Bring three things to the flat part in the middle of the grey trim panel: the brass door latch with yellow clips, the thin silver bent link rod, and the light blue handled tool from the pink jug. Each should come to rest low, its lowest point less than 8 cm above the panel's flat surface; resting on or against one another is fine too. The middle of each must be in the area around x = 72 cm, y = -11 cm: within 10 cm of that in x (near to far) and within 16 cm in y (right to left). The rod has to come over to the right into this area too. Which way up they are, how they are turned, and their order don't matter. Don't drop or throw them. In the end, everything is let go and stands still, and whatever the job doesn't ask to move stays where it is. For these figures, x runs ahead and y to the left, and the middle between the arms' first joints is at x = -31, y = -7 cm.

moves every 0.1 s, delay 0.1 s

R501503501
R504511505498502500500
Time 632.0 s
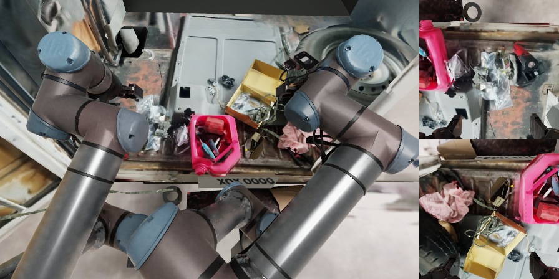C558 R571637373500588548400500499088 L435640369498589545400499498087

R508523511496505501500
R512539519493509501500
R515556526491513501500
R515572533489516501500
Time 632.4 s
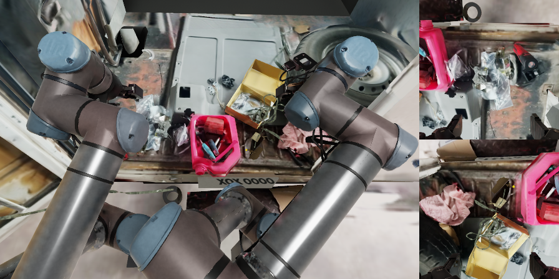C558 R574643376502589545400500504088 L435640369498589545400499498087

R512586537488519499500
R506598539488522498500
R499607539488524495500
R491613535490526493500
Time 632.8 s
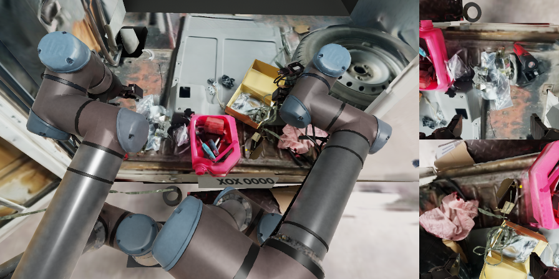C558 R577664385508593535402501520088 L435640369498589545400499498087

R483616530492527491500
R476614522495527489500
R470609514498526488500
R467601505501525487500
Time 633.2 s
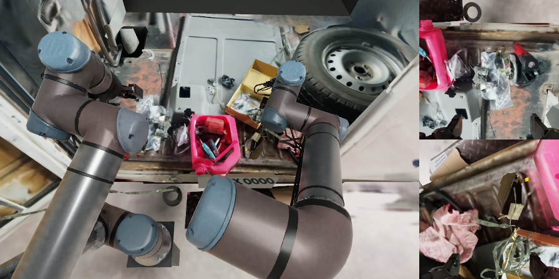C558 R573692393522594525409510541088 L435640369498589545400499498087

R466590498503522487500
R468578492505520488500
R471565489506517489500
R477551488506513491500
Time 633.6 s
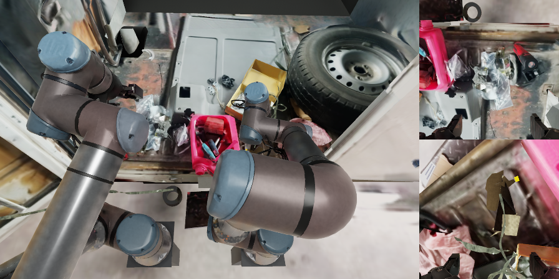C558 R565713393536591522420518557088 L435640369498589545400499498087

R483536489505510494500
R489523492503506496500
R494513495502504498500
R497507497
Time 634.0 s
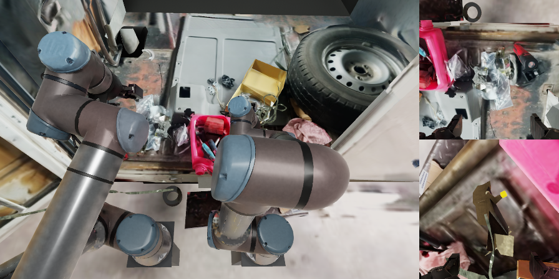C558 R561721390542588522425520564088 L435640369498589545400499498087

R498503499
R499502499
hold
hold
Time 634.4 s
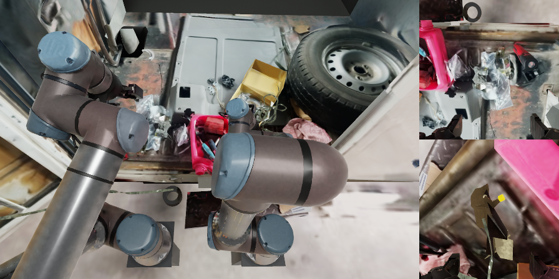C558 R561722390543588522426520564088 L435640369498589545400499498087

hold
hold
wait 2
R501504503500498500485
R502508505500497500485
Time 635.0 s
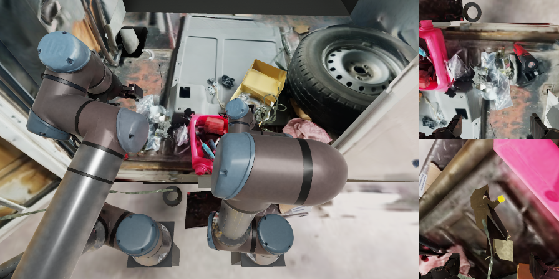C558 R561722390543588522426520565088 L435640369498589545400499498087

R504513506500497500485
R507517507
R509520506500499500492
R510521506
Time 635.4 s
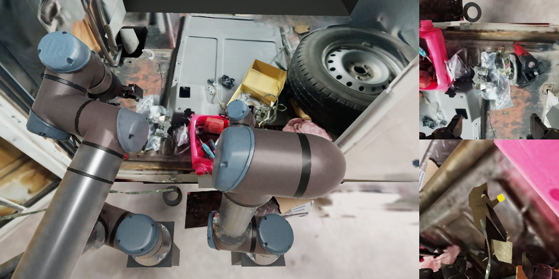C558 R562725391542588523425520563073 L435640369498589545400499498087

R510522506
R509519505
R509519505
R510519505
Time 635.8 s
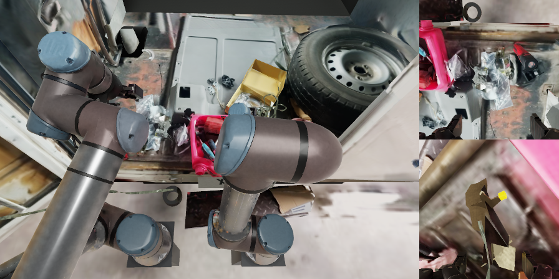C558 R564730393542588523425520563073 L435640369498589545400499498087

R510520506
R511521506
R511522506
R510520505
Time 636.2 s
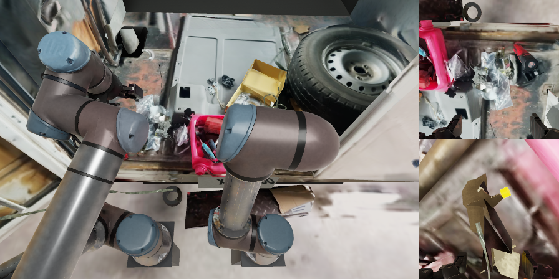C558 R566735394542588523425520563073 L435640369498589545400499498087

R508517504
R507513503
R505509502500500500460
R503506502500500500460
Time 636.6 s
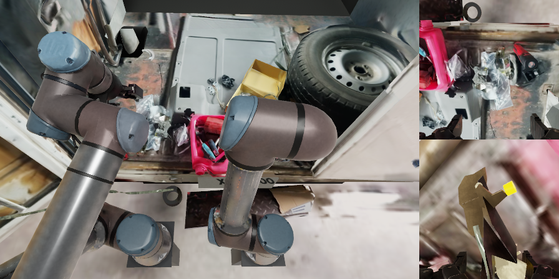C558 R568739395542588523425520563073 L435640369498589545400499498087

R502503501500500500460
R501502501
R501501501500500500460
R500501500499500500460
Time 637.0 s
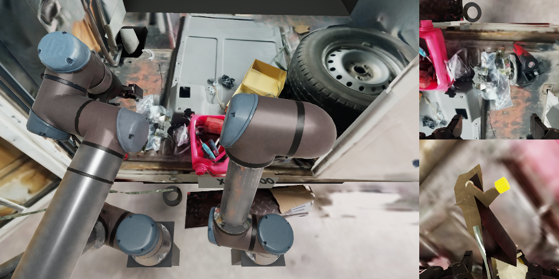C558 R568739395543587523425520563058 L435640369498589545400499498087

R500501500499500500460
R500501500499500500460
hold
hold
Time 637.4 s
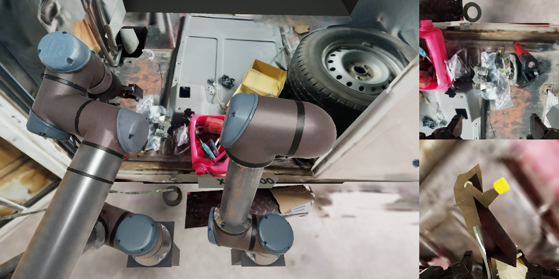C558 R569739395543587523425520563058 L435640369498589545400499498087

hold
hold
R499495499
R499489499
R498483498
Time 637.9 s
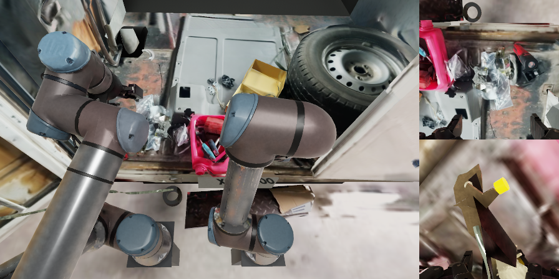C558 R569739395543588522425521563057 L435640369498589545400499498087

R497478499500500500460
R497475500501500500460
R497474500501500500460
R498474500501500500460
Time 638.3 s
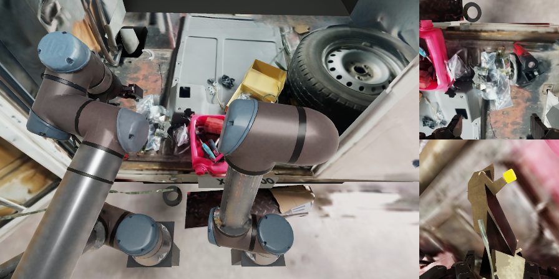C558 R568734395543588522425521563052 L435640369498589545400499498087

R498474500501500500460
R497474500500500500460
R497474499500500500460
R497474499500500500460
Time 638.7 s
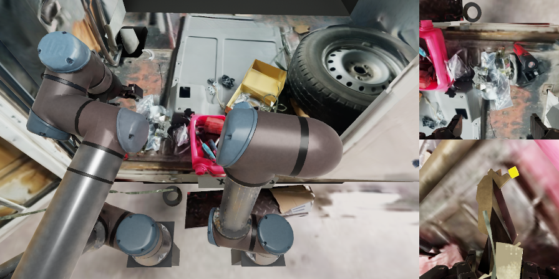C558 R567728394543588523425520563050 L435640369498589545400499498087

R497474499
R497473499
R498474500
R498474500
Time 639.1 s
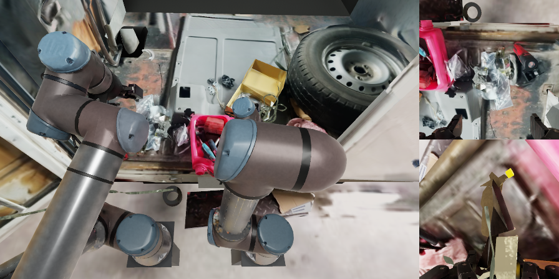C558 R566723394543588522425521563049 L435640369498589545400499498087

R498473500
R497473500
R497473500
R497473500
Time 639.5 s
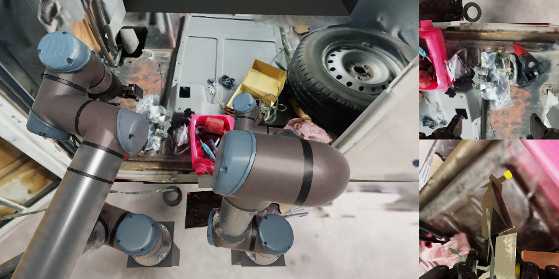C558 R566717394543588522425521563049 L435640369498589545400499498087

R497473499
R498474499
R498473499
R498473500
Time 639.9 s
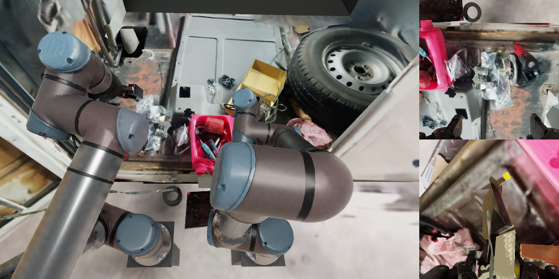C558 R565711393543588522425521563049 L435640369498589545400499498087

R497473500
R497473500
R497473500
R498472500
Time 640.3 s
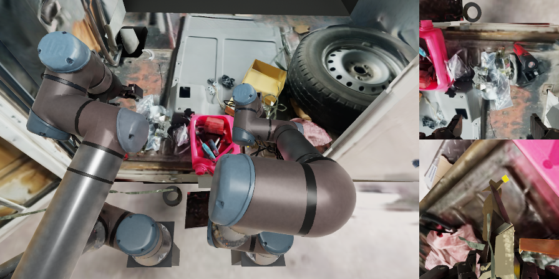C558 R564705393542588522425521563049 L435640369498589545400499498087

R498473500
R498478500
R499485500
R499490500
